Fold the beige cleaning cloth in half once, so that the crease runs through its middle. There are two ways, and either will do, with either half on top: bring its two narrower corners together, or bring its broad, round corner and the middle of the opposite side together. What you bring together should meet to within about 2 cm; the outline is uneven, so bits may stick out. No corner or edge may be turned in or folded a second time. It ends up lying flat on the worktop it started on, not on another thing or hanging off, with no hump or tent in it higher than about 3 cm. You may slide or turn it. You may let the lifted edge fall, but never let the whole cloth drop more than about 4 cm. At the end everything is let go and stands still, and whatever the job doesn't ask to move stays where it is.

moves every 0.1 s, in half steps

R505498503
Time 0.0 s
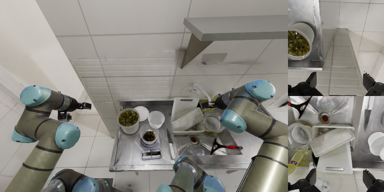C546 R599635354499588547400501496087 L403634354499587550400500496087

R519492512498504500500
R543484524498508500500
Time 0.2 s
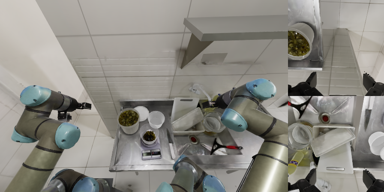C546 R601634355500589546400501498087 L403634354499587550400500496087

R572476537497514503500
R595472550497518503500
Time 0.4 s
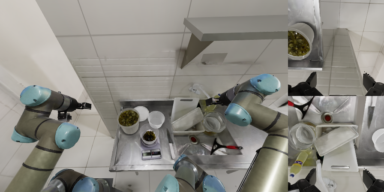C546 R608632359501589545400500502087 L403634354499587550400500496087

R621472562495522503500
R644476570495526503500
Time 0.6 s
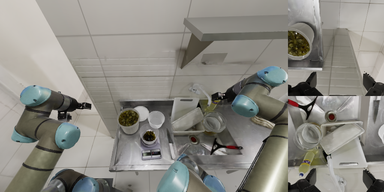C546 R615630363503590544400499507087 L403634354499587550400500496087

R668482577493530504500
R688492580493532504500
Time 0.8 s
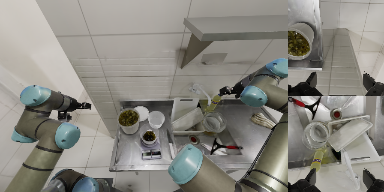C546 R635628372506591541402498519087 L403634354499587550400500496087

R709506581493534504500
R727524578493536506500
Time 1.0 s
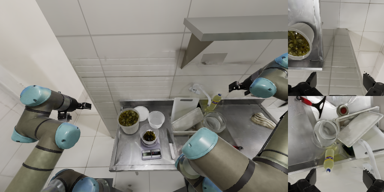C546 R654629379509592538405497530087 L403634354499587550400500496087

R742544572493538506500
R752566565493540506500
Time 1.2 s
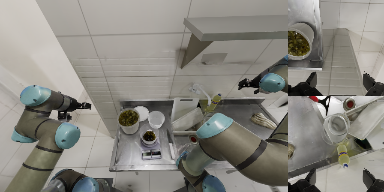C546 R677633386512593535409496541087 L403634354499587550400500496087

R757588554493540504500
R760610541491540504500
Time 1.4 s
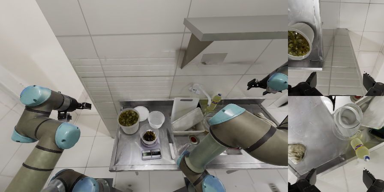C546 R701642391515594531415496553087 L403634354499587550400500496087

R757630527491540504500
R749648513493540506500
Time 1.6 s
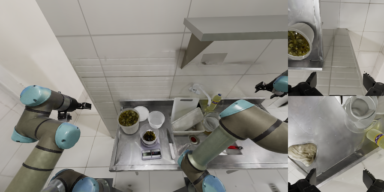C546 R718650393517595527421496561087 L403634354499587550400500496087

R735662498495540503500
R718672481495538503500
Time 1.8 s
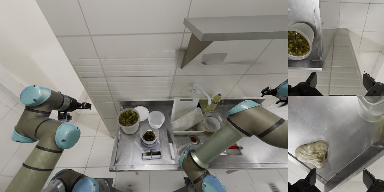C546 R746669393519596522431497573087 L403634354499587550400500496087

R699678470495536503500
R678680461495534503500
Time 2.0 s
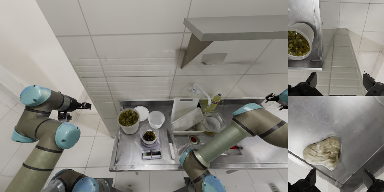C546 R764685390520596518440497580087 L403634354499587550400500496087

R655676454494532501500
R632668450494528501500
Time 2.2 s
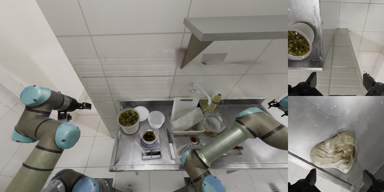C546 R777701386521597515449498586087 L403634354499587550400500496087

R609652449496524501500
R587632453497522503500
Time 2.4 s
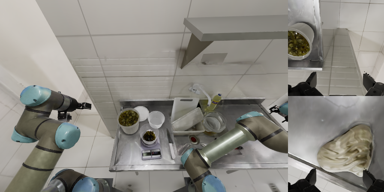C546 R785712382522597512454499589087 L403634354499587550400500496087

R566608458498518500500
R545582468498512500500
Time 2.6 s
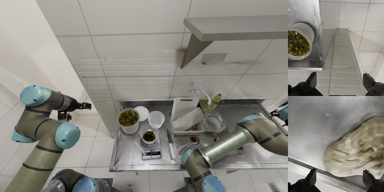C546 R792723378522597510459500591087 L403634354499587550400500496087

R526550479500508500500
R512524491
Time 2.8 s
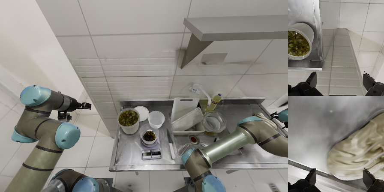C546 R795728376522597509462500593087 L403634354499587550400500496087

R503506497
hold
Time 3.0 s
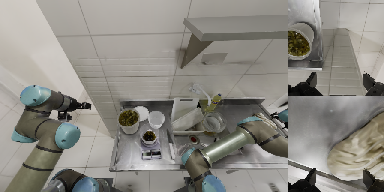C546 R795729376522597509463500593087 L403634354499587550400500496087

hold
hold
R503508497502498491478
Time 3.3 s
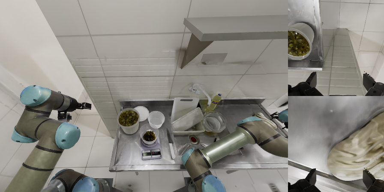C546 R795729376523597509463500593087 L403634354499587550400500496087

R507516494506498484478
R508516492509498477479
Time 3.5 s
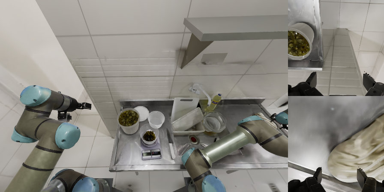C546 R795732375528595512462500592067 L403634354499587550400500496087

R509506494508500482500
R505506495507500480477
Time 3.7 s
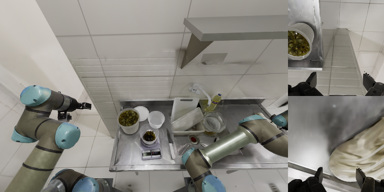C546 R796733375533594514462500592066 L403634354499587550400500496087

R507508494509500479477
R506510492511498477479
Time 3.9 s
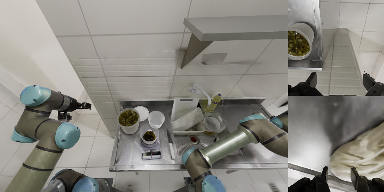C546 R797734374540590517462500592044 L403634354499587550400500496087

R507508494508498482500
R503508495503500489500
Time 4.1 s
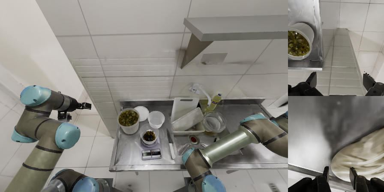C546 R797736374545587519461500592042 L403634354499587550400500496087

R503510497
R502510500
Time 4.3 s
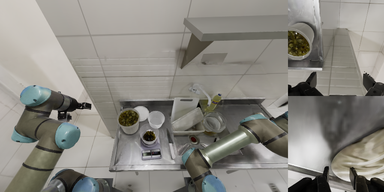C546 R797736374546587519462500592042 L403634354499587550400500496087

R500512500
R500506500
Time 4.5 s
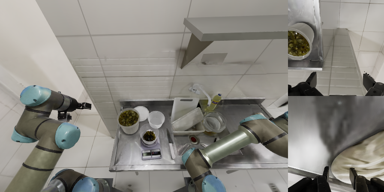C546 R797737374546587519462500592042 L403634354499587550400500496087

R500504500
R500506500
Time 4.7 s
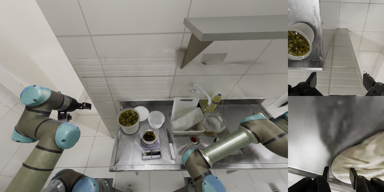C546 R797738374546587519462500592042 L403634354499587550400500496087

R500508500
R500508500
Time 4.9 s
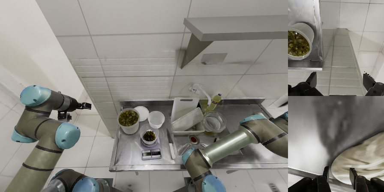C546 R797738374546587519462500592042 L403634354499587550400500496087

R500508498
R498508499
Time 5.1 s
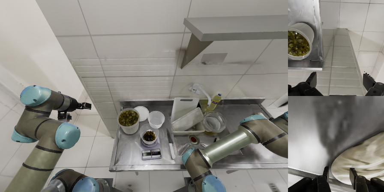C546 R798738374546587519462500592042 L403634354499587550400500496087

R498510499
R498512499
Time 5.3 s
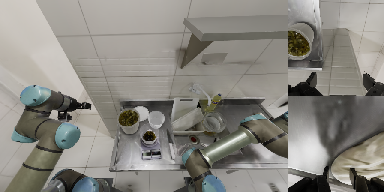C546 R798738374547586519462500592042 L403634354499587550400500496087

R498514499
R498514499
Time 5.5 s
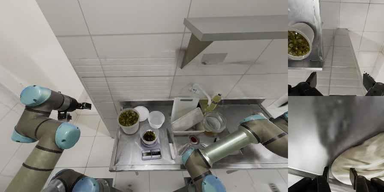C546 R798738374547586519462500592043 L403634354499587550400500496087

R500500500500500500500
hold
R500498500
R498498499
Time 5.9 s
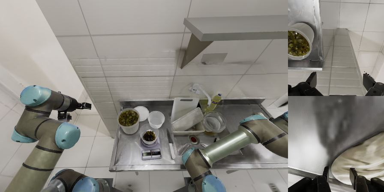C546 R798738374547586519462500592043 L403634354499587550400500496087

R498496499
R498496499
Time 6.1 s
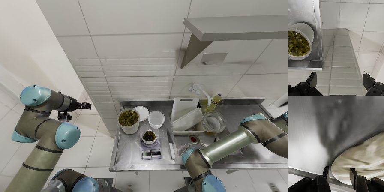C546 R798738374547586519462500592043 L403634354499587550400500496087

R500496500500500500482
R500494500500500500482
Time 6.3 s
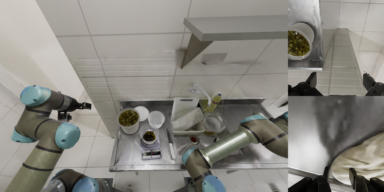C546 R798738374547586519462500592033 L403634354499587550400500496087

R500494498500500500466
R498496499500500500482
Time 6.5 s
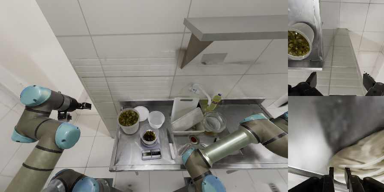C546 R798738374547586519462500592016 L403634354499587550400500496087

R500496498500500500477
R500494500500500500492
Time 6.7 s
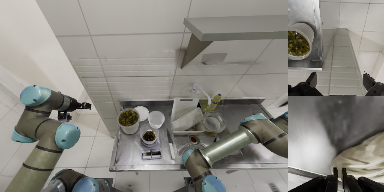C546 R798738374547586519462500592009 L403634354499587550400500496087

R500494500500500500492
R500492500500500500492
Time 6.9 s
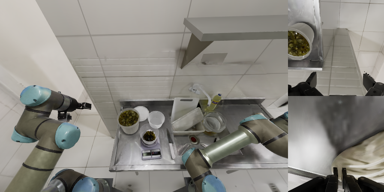C546 R798738374546586519462500592009 L403634354499587550400500496087

R499480502500498498492
R497468505498496499492
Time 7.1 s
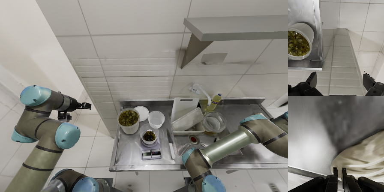C546 R798737374546586519462500592009 L403634354499587550400500496087

R493444512493492496492
R488432518490488494492
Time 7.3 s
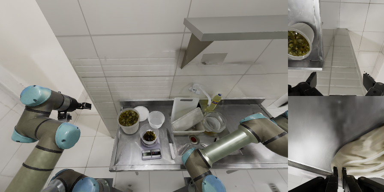C546 R797732375547586518459503591009 L403634354499587550400500496087

R482422527488484493492
R476428535488482493492
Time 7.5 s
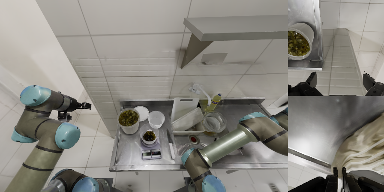C546 R795726377547586518454507589009 L403634354499587550400500496087

R468438545485480491492
R465442548485480489492
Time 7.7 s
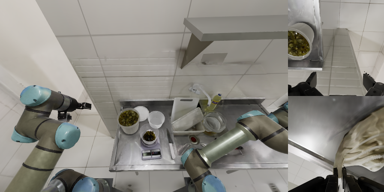C546 R792721382549586517449512585009 L403634354499587550400500496087

R477466531490486492492
R491482513495494497492
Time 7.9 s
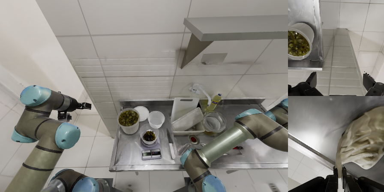C546 R790718384550585516446516582009 L403634354499587550400500496087

R500494500
R500494500
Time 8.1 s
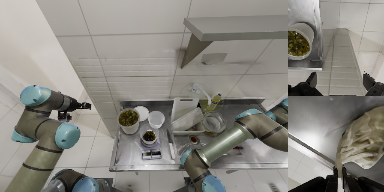C546 R790718384550585516446516582009 L403634354499587550400500496087

hold
R500496500
R500496500
hold
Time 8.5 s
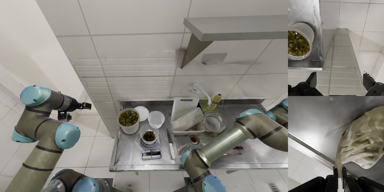C546 R790718384550585516446516582009 L403634354499587550400500496087

hold
hold
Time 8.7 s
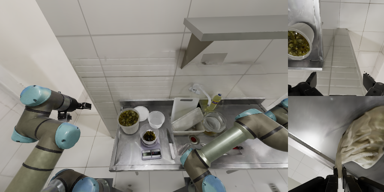C546 R790717384550585516446516582009 L403634354499587550400500496087

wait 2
R492498508500496498492
R484496519497494497492
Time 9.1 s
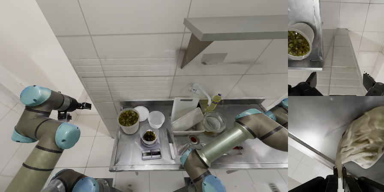C546 R789717385550585516445517582009 L403634354499587550400500496087

R479494524495490495492
R479492524494490493492
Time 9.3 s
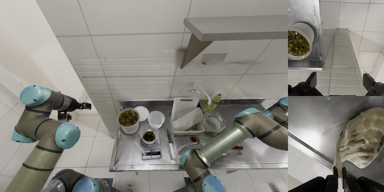C546 R787717387551584516443519580009 L403634354499587550400500496087

R486494516495494495492
R486498518497494497492
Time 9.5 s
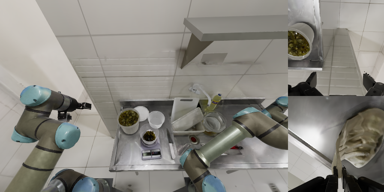C546 R786716389552584516441522578009 L403634354499587550400500496087

R485504520495494497492
R479508524495490495492
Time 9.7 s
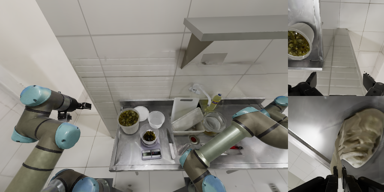C546 R784716391553583516440523576009 L403634354499587550400500496087

R479506524495490495492
R486504516497492497492
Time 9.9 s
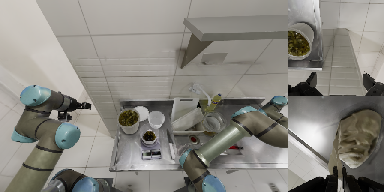C546 R783717392553583516438525574009 L403634354499587550400500496087

R488506518495494497492
R486510518495492495492
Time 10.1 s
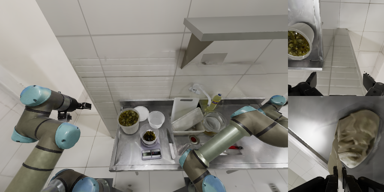C546 R781717394554582516437527572009 L403634354499587550400500496087

R481516521495490495492
R481522521495490495492
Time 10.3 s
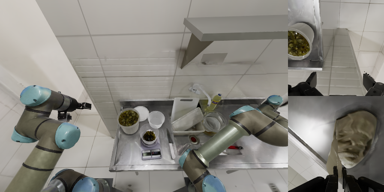C546 R780718396555582517435529570009 L403634354499587550400500496087

R487516516495494497492
R489520513495494497492
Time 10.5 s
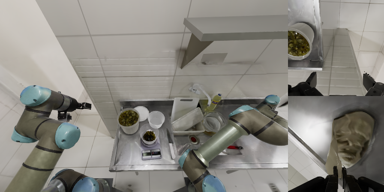C546 R778719398556581517434532568009 L403634354499587550400500496087

R486528512495492497492
R484534517495490495492
